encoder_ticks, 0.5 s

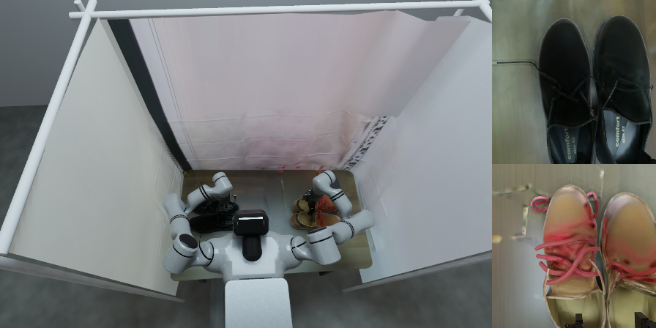R joints 22 82 -100 -98 -123 -101 297, 276 -322 123, 0 0 -100, -100 0 0, 64. L joints -53 -105 118 90 128 104 -332, 291 107 120, 0 0 -100, 99 -10 0, 65. Camera -189 38 1452, 48 -3 -87, -6 -100 1
2302,2977,912,935,653,904,5422,64,1442,858,3386,3075,3507,3226,-1729,65

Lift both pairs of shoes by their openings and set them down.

2271,3040,853,1025,575,1014,5373,65,1502,819,3456,2988,3571,3106,-1681,66
